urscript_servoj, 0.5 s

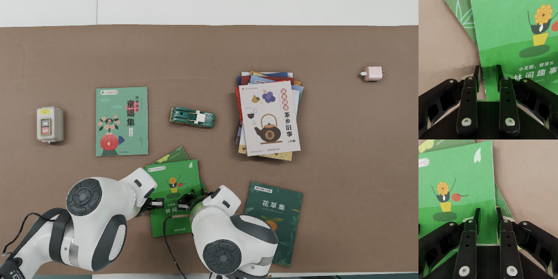R joints 32 12 16 -132 -27 160 71, 382 46 22, 27 18 -95, 4 -98 -17, 26. L joints -17 -7 -14 -148 -21 136 -12, 348 189 22, -17 -16 -97, 1 -99 16, 26. Camera 455 11 861, 11 0 -99, -1 -100 0
servoj([0.5523, 0.2171, 0.2830, -2.3103, -0.4640, 2.8009, 1.2437]) # right
rq_move(180) # right
servoj([-0.3018, -0.1172, -0.2500, -2.5915, -0.3618, 2.3761, -0.2102]) # left
rq_move(180) # left

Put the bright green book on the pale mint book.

servoj([0.5427, 0.2497, 0.3050, -2.2991, -0.4308, 2.8615, 1.2170]) # right
rq_move(178) # right
servoj([-0.3209, -0.0666, -0.2516, -2.5512, -0.4476, 2.4055, -0.1665]) # left
rq_move(179) # left
